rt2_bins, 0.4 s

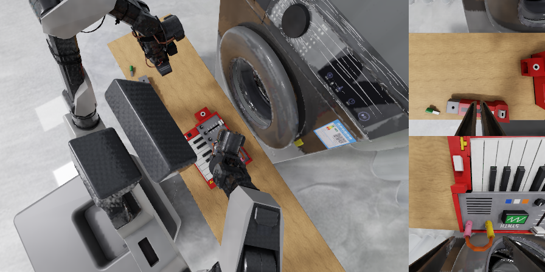R 338 -90 457, 47 0 -88, -2 100 -1, 69. L 285 324 492, 1 0 -100, -6 -100 0, 0. Camera 186 -105 1167, 13 19 -97, 83 -56 0

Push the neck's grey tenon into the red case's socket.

0 128 129 130 129 127 129 55 128 128 128 128 128 128 255
